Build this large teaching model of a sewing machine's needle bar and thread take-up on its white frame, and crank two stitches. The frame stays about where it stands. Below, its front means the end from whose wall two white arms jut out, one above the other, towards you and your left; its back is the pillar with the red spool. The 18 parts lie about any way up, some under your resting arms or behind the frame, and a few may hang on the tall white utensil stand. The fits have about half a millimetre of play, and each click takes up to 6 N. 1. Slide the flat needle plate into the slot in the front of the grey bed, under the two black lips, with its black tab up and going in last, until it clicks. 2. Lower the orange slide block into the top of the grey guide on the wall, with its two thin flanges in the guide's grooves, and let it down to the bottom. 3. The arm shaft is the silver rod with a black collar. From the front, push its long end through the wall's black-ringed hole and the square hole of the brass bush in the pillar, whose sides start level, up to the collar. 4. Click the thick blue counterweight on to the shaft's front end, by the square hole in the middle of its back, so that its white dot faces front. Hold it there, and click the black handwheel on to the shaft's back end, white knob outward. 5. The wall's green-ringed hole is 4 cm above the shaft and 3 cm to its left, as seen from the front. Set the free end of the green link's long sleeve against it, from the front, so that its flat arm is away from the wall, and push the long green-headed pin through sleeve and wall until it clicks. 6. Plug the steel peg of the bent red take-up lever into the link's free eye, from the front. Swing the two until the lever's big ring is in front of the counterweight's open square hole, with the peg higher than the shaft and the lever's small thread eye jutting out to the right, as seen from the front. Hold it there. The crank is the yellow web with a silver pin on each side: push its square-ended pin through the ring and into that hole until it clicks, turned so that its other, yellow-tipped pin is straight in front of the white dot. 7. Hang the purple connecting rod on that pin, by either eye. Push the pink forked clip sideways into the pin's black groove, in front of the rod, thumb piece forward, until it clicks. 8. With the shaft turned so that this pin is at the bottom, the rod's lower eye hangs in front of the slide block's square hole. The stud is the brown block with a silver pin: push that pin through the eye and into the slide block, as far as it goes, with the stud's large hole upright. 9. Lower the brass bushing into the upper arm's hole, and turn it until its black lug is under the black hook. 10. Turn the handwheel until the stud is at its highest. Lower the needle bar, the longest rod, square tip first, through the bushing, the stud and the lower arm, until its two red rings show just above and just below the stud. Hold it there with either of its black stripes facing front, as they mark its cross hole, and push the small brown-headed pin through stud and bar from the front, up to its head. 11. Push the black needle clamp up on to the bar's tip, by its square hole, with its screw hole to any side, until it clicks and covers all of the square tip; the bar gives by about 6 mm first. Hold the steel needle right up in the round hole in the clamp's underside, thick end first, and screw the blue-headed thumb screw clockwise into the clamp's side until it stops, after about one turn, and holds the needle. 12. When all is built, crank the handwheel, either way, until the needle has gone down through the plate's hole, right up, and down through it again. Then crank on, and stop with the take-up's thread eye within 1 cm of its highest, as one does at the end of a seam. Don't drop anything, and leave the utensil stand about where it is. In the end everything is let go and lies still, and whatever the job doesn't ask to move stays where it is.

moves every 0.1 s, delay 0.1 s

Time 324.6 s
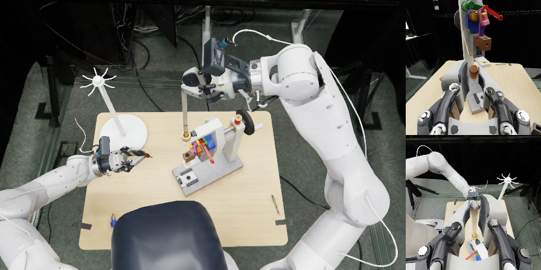C564 R489649352404526503503500600012e590673296 L456750355596477517517500401012e378708292

R500529498
R500531499
R500531499e508523503
R500528499e507523503
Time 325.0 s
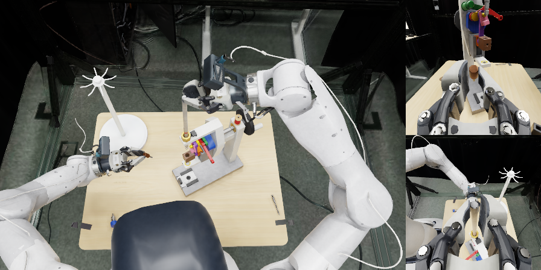C564 R489661352404526503503500600012e595679296 L456750355596477517517500401012e378708292

R500517499
R500513499
R499512499
R500513499
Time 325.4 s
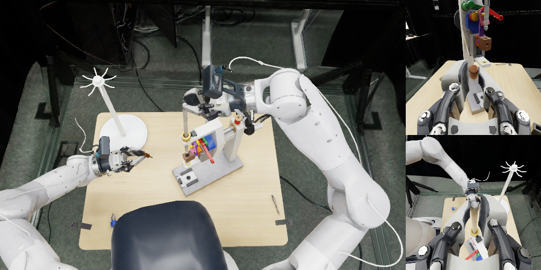C564 R489668352404526503503501600012e597685296 L456750355596477517517500401012e378708292

R500511499
R500508499
R500507500e500509502
R500507500e500510503
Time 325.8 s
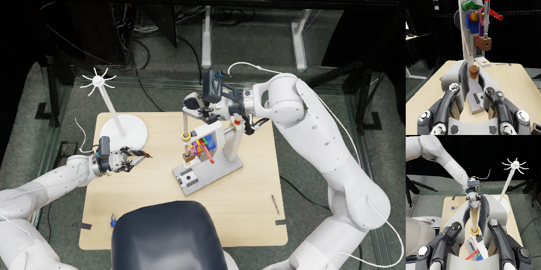C564 R489673352404526503503501600012e598687296 L456750355596477517517500401012e378708292

R500505500
R500504499
R500504499
R500504500
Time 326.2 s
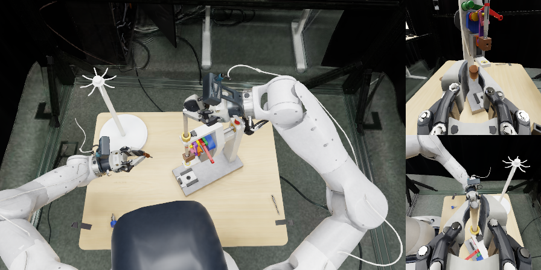C564 R489675352404526503503501600012e598689296 L456750355596477517517500401012e378708292

R500502500
hold
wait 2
R500502500
R500504500
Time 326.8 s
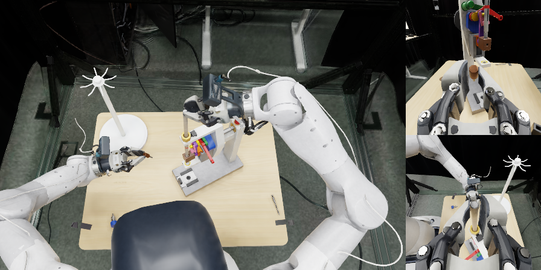C564 R489676352404526503503501600012e598690296 L456750355596477517517500401012e378708292

R500508500
R500510500
R500512500
R500511500
